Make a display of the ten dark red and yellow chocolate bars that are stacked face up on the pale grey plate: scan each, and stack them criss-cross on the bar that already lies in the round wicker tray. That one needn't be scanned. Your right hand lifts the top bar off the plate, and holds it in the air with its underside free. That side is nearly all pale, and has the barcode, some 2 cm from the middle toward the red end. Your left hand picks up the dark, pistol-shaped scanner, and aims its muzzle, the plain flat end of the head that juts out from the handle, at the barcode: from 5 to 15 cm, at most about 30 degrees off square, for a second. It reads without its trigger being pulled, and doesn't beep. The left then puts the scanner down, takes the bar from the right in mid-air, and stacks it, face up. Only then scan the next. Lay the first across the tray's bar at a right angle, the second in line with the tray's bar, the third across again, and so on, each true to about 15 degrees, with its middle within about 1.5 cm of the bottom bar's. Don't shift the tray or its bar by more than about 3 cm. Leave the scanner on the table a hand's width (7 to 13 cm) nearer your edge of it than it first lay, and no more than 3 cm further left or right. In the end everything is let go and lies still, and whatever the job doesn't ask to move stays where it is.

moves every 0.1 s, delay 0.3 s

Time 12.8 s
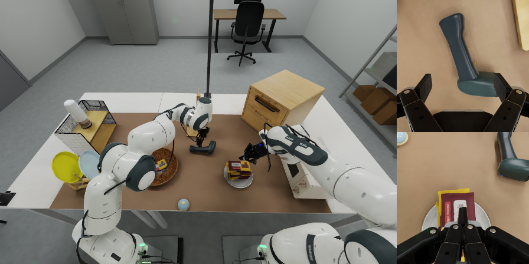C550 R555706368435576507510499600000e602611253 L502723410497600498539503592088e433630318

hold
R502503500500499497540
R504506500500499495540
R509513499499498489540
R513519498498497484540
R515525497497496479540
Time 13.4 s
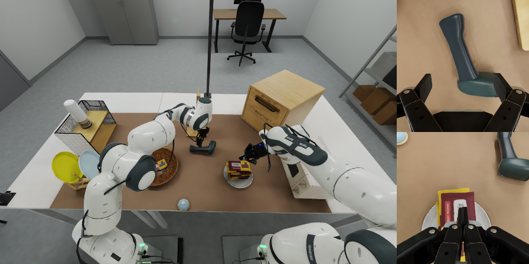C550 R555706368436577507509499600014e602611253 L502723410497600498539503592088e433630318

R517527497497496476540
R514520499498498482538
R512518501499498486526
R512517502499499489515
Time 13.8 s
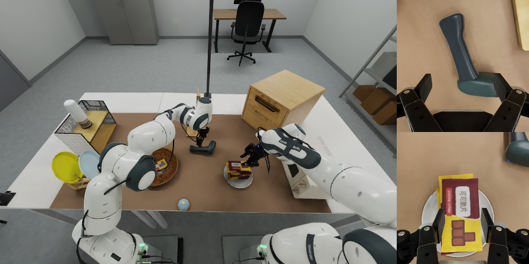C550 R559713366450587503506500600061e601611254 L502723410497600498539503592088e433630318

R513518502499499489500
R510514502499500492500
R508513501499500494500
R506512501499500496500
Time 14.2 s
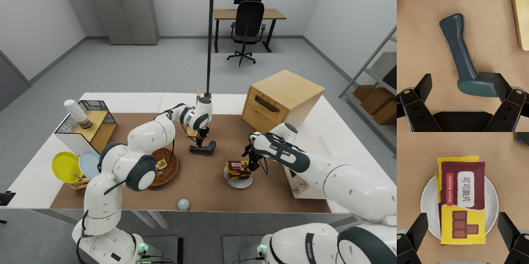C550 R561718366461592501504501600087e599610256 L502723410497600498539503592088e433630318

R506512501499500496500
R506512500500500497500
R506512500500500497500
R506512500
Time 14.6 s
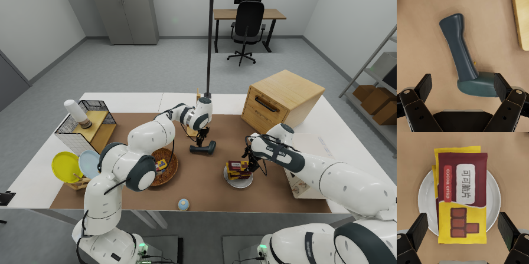C550 R562721366464593500503501600087e598610258 L502723410497600498539503592088e433630318

R505510500
R504507500
R503504500
R503502500
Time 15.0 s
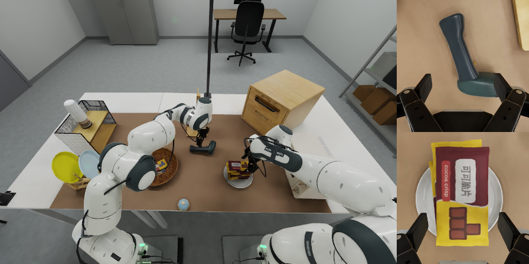C550 R563724366465594500504502600087e598610259 L502723410497600498539503592088e433630318

R503502501
R503502501
R503501500
R503501500
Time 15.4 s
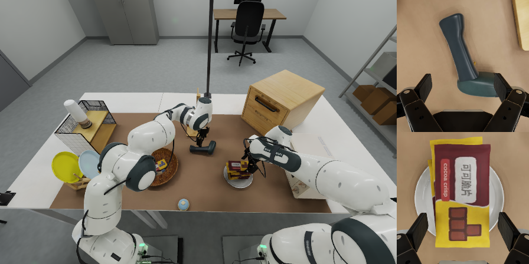C550 R563724366465594500504502600087e598610260 L502723410497600498539503592088e433630318

hold
hold
hold
hold
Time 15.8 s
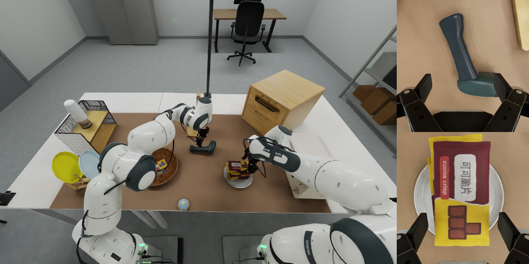C550 R563725366466594500504502600087e597610260 L502722410497600498539503592088e433630318

hold
R500499500
hold
R500498500
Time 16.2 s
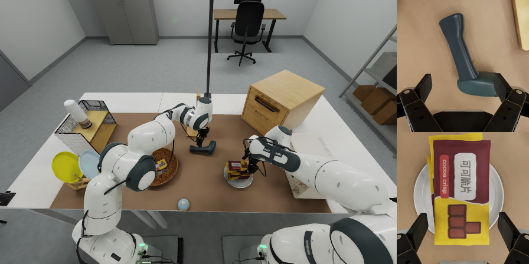C550 R563725366466594500503501600087e597610260 L503722410497600498539503592088e433630318

R500497500
R500497500500500500460
R500497500500500500460
R500497500500500500460
R499497500500500500460
R499497500500500500460
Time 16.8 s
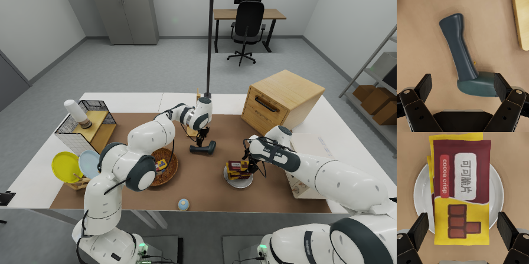C550 R564725366467594500503501600070e597610260 L502723410497600498539503592088e433630318

R499497500500500500460
R499497500500500500460
R499497500
R499498500
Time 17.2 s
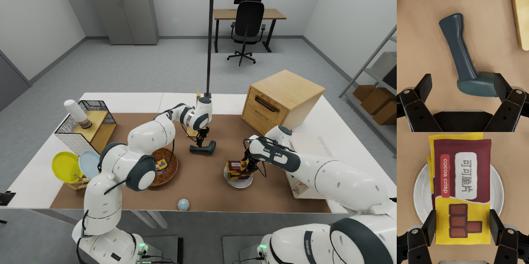C550 R564725366467594500503501600066e597610260 L503723410497600498539503592088e433630318

R499498500
R499498499
R499492499
R500486499
R500481499
R500478499
R501484498
R501491498
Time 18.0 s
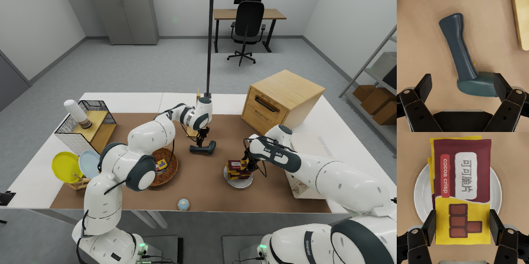C550 R563722366467594500502500600066e597610258 L503723410497600498539503592088e433630318

R501497498
R501500498498502500490
R500501498498502500490
R500501498498502500490
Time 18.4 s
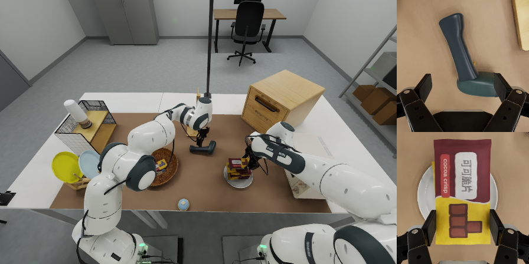C550 R563718366466594501502500600066e598610256 L503723410497600498539503592088e433630318

hold
hold
hold
hold
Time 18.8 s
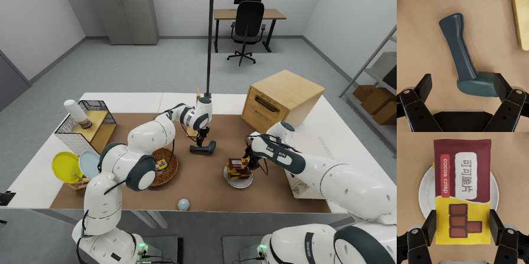C550 R563718366466594500503501600066e598610256 L503723410497600498539503592088e433630318

hold
R499496501500500501490
R498492502500500503490 L500500500500499500500
R492486503500501509490 L500500500500497500500
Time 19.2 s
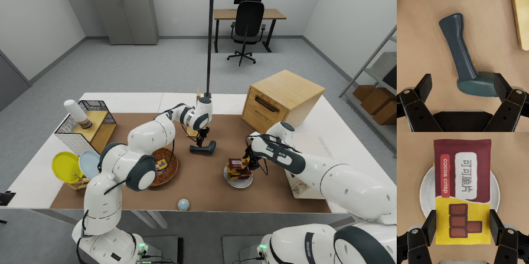C550 R563718366466594500503501600066e598610256 L503723410497600498539503592088e433630318

R487480504501502515490 L500501500500496500500
R480477505502502521490 L499501500500494500500
R476475505503502525490 L499502500501493500500
R473475505504501527490 L499502500501491500500
R472475505504501528490 L499503500501490500500
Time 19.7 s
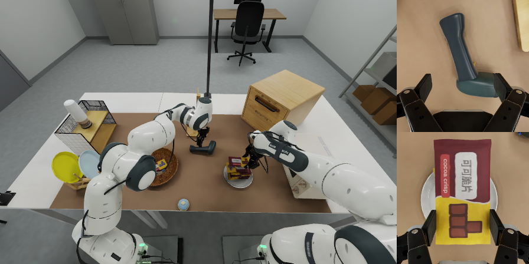C550 R561714367458591501507502600066e599610256 L503723410497600498536503593088e433630318

R472476505504501529490 L499503501501488500500
R473477505504502529490 L498504501501488500500
R475480505504502527490 L498504501501488500500
R478485504504502523490 L499504500501490500500
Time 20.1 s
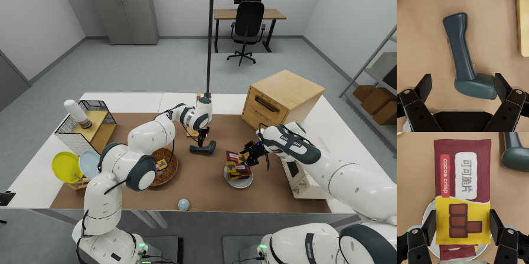C550 R554706369436576504510502600066e601611256 L503723410497600498527503596088e433631318

R482490503504501519490 L500504499501491500500
R487496502504501513490 L500503499501494500500
R489497502503501512490 L500503498501495500500
R490498501503501511490 L500502499501496500500
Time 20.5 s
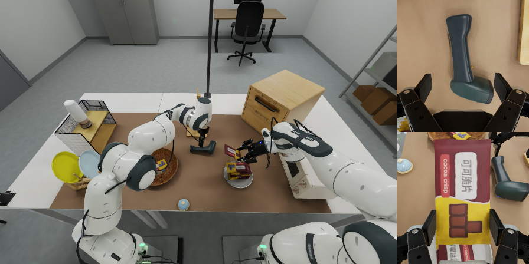C550 R548699371419559508512502599066e603611256 L502724411498600498516503599088e433631318

R490497501503501511490 L499502499501495500500
R490498502503501511490 L499502499502495500500
R490498502503501511490 L499503498502496500500
R491498502503501510490 L499503498501496500500
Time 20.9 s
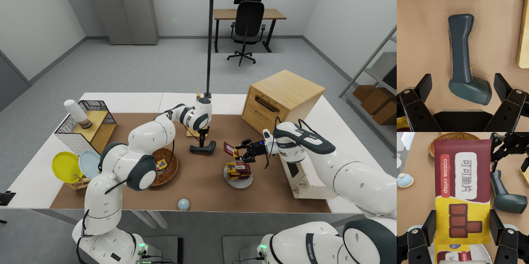C550 R546697371414550510513503599066e604611258 L502724411498600498511502599088e434631318

R494501501503501507490 L499502497501497500500
R496503501503500505490 L499502497
R497504500502500504490 L499501497
R497504500502500503490 L499502497
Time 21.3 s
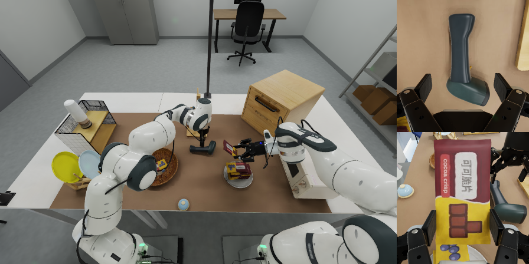C550 R543695372410543511514503599066e604610259 L502724411498600498507502600088e434631318

R497505500502501502490 L498501497
R497504501503501502490 L498499497
R498505500 L498497497
R500505501 L498496497
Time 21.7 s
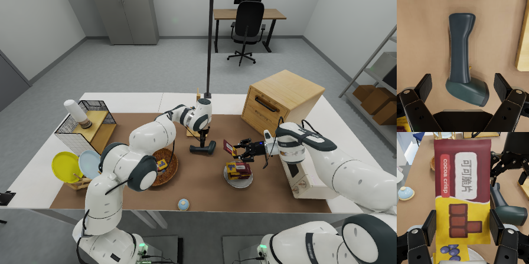C550 R543695372410542511513503599066e605610259 L503725411498600499507501600088e434631318

R501504501 L498497498
R501502502 L499498499
hold
hold
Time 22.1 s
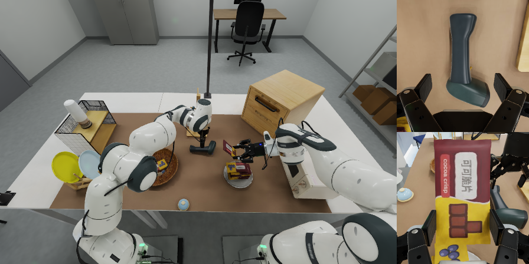C550 R543696372409540512514501599066e605610260 L502724410498600499506501600088e434630317

hold
hold
hold
hold
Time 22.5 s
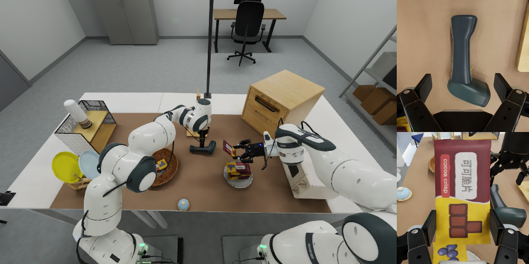C550 R543696372409540513514501599066e605610260 L502724410498600499506501600088e434630317

L501508501500500500486
L501516501500500500486
L501530500500501500487
L501542501
L501544501
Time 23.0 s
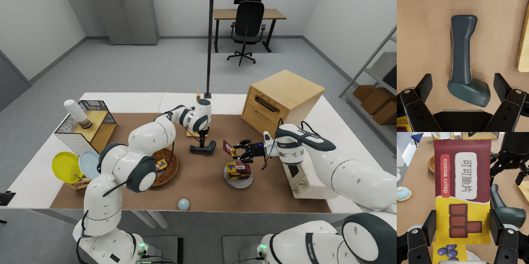C550 R543696372409540513514501599066e605610260 L502725410498600499507501600074e434630317

L501548502
L501548503
L501538503
L501525503500501501460
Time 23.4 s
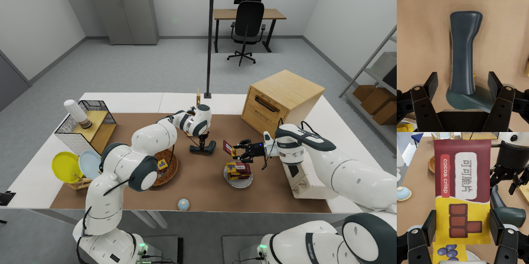C550 R543696372409540513514501599066e605610260 L502737409498600499507501600074e435632319

L501512504500501501460
L501503504501501501460
L501500505501501501460
L501500504501501501460
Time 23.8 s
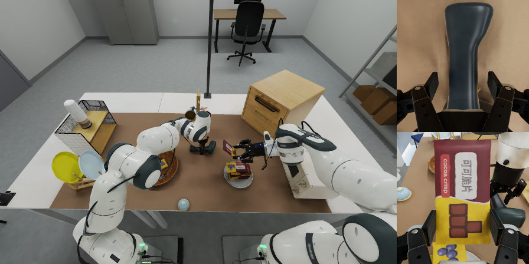C550 R543696372409540513514500599066e605610259 L502746409498600498507502600057e436635321

L501500504501501501460
L501500504501501501460
L501500504
L500500504
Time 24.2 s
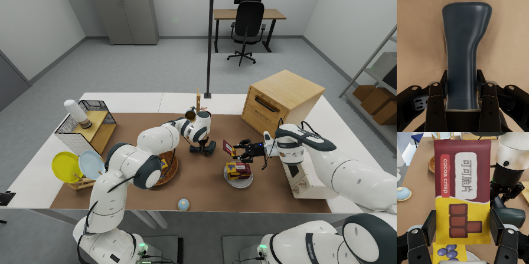C550 R543696372409540513514500599066e605610259 L502746409499600498507502600042e437635321

L500501504
L500501503
L500491502500502500490
L501481500500505499490
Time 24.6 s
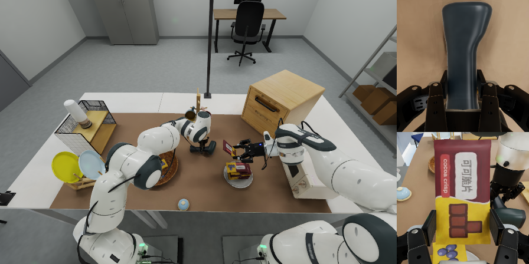C550 R543696372409540513514500599066e605610259 L502746410498600499507501600042e437635321

L501476496501511496490
L501473491502518494490
L501473485502523492490
L500475481503525490490
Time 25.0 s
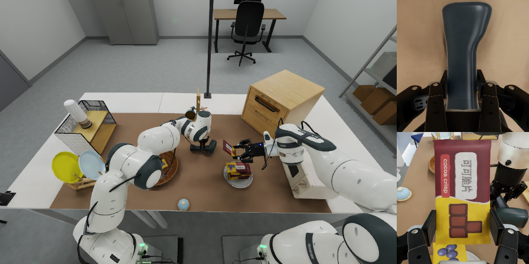C550 R543696372409540513514501599066e605610259 L503743412499600501513499599042e436634321

L499477478502526489490
L498478476502527488490
L497478475502527488490
L498478475503528488490
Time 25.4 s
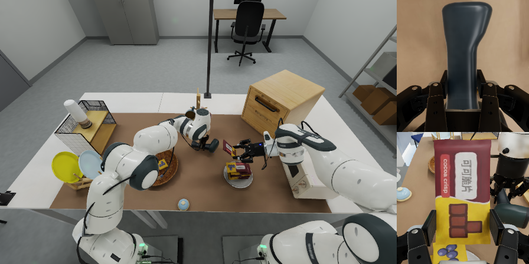C550 R543696372409540513514501599066e605610259 L505737411507600504536493593042e433631318

L498478475503528488490
L498478475503527488490
L498479475504527488490
L499479476504527488490
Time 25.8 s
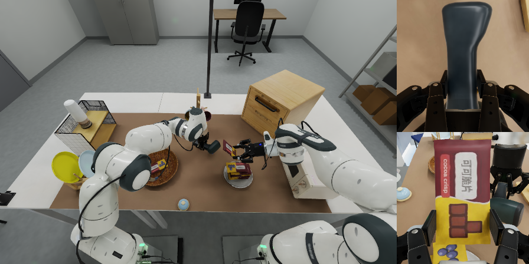C550 R543696372409540513514501599066e605610259 L506733408517598504556487582042e429627316

L499479476504527488490
L499479477504527488490
L499479478505527488490
L499479477505527488490
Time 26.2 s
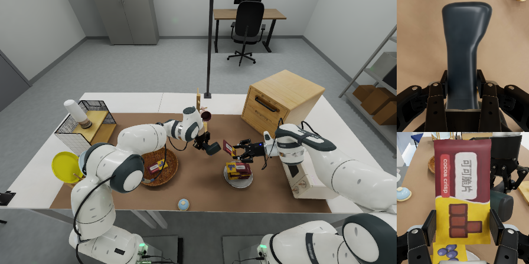C550 R543696372409540513514501599066e605610259 L507727404530596500575476561042e424623313

L500479477505527489490
L500479476504528489490
L500479474503527490490
L500479474502527490490
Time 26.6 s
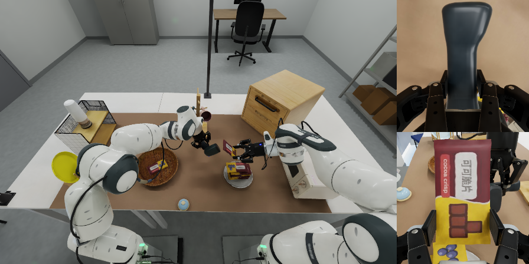C550 R543696372409540513514501599066e605610259 L508723402539592497585466541042e421621312

L499482477501522491490
L500484480501517492490
L500487484500511494490
L500489485499507496490
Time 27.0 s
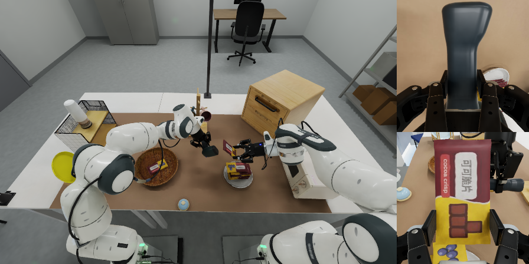C550 R543696372409540513514501599066e605610259 L508719399544589491589458518042e419620311

L500490486498504497490
L500490486498503497490
L500490487498503497490
L500490487497503497490
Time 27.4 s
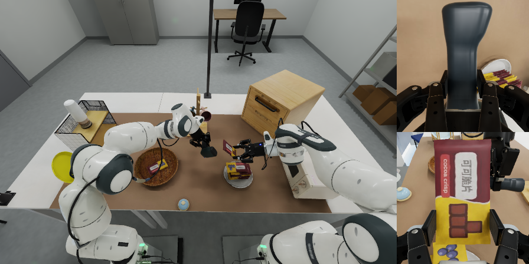C550 R543696372409540513514501599066e605610259 L508719398546588489589455510042e418620311

L498492489498502498490
L498495492
L498499495
L498502496
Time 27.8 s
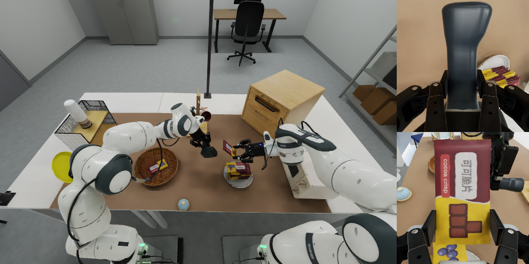C550 R543696372409540513514501599066e605610259 L509716396547587486588453509042e418619310

L499503498
L499502499
L500501501
hold
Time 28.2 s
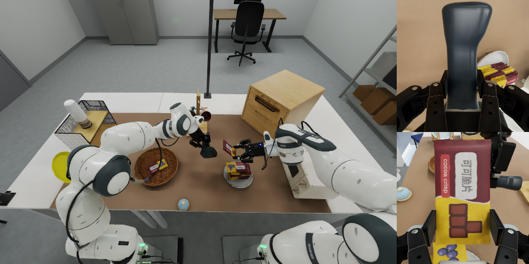C550 R543696372409540513514501599066e605610259 L508716394548587486588453509042e417619309

L501500502
L501500502
L501500502
L501500502
L501500502
L501500502
L501500502
L501500502
L501500502
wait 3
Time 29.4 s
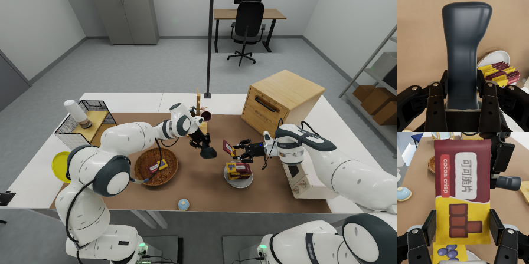C550 R543696372409540513514501599066e605610259 L508716394548587486588453509042e417619309

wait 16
L499504500500500503490
L498508500501500505490
L496519500503500512490
L494528500504499517490
L493536499505499522490
L492540498505498524490
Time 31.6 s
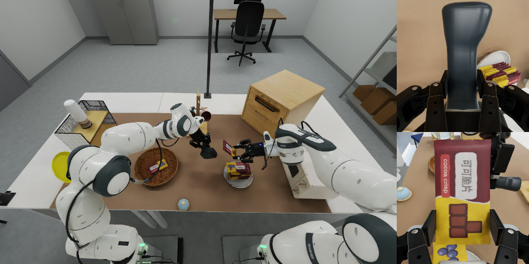C550 R543696372409540513514501599066e605610259 L508717394545589487589456508042e418619309

L491542499506498526490
L491541501506498526490
L492539504506498523490
L492538504505498520490
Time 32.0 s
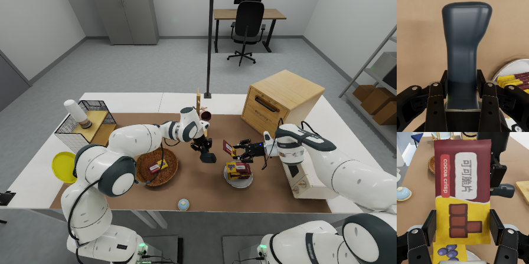C550 R543696372409540513514501599066e605610259 L506728392523597492597477505042e422621310

L491536505503498515490
L491534505501498511490
L491523506500498507524
L492513507500498504524
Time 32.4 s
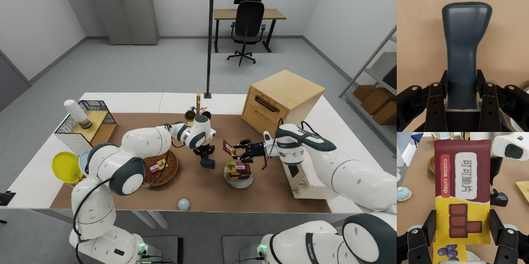C550 R543696372409540513514501599066e605610259 L505740391504600499600496505042e428625313

L494504507501499503524
L494500506501499503517
L495501504501499503505
L494502502500499503500
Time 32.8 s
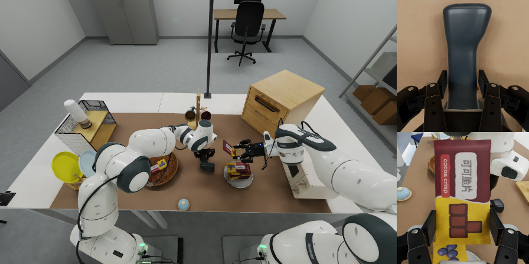C550 R543696372409540513514501599066e605610259 L505745392500600498600500505061e430627316

L494503501
L495503500
L497502499
hold
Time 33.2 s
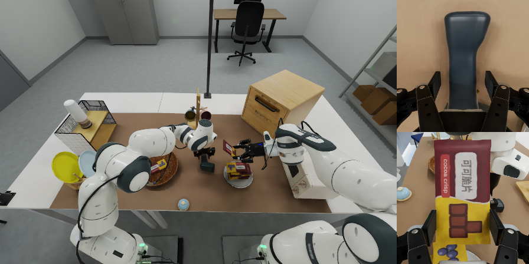C550 R543696372409540513514501599066e605610259 L504745393500600500600500506066e430627316

hold
hold
R500501499500499498490 L500491500500500500522
R499502499499498496490 L500484500500500500522
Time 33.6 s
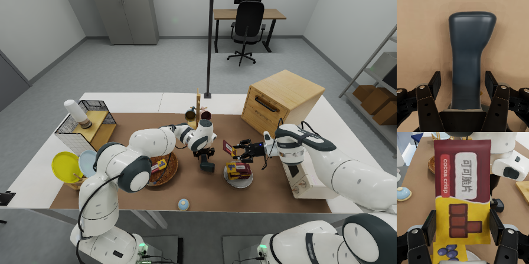C550 R543696372409540513514501599066e605610259 L503746393498600499600502506066e431628316

R498503499499498491490 L499470499501501500521
R497504499499498488490 L497458497501502499508
R497503502499498486490 L496453494501503499500
R497503503500498484490 L490450488501508497500
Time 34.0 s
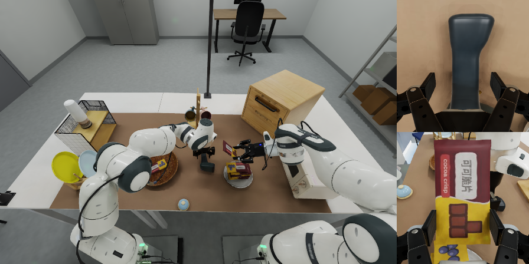C550 R543697371410543511512501599066e605610259 L504743394498600499600503506088e430627315

R497505504500498482490 L485451482502513496500
R497504505500499485490 L483462481501513495500
R497504505500499484490 L475466475502517495500
R497505505500499482490 L470469471502521494500
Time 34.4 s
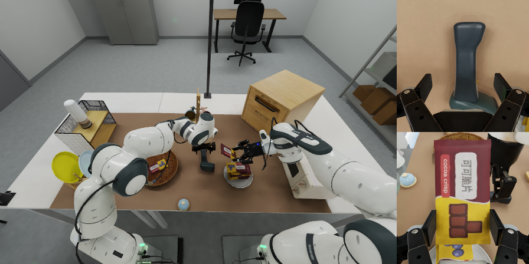C550 R542699369418556506508500600066e604611257 L503730395498600502600502502087e428623311

R498504505500499485490 L473476473502519494500
R496504505500499484490 L471474473504520493500
R496505505500498483490 L470472473506522492500
R497504506500499485490 L474477476506519492500
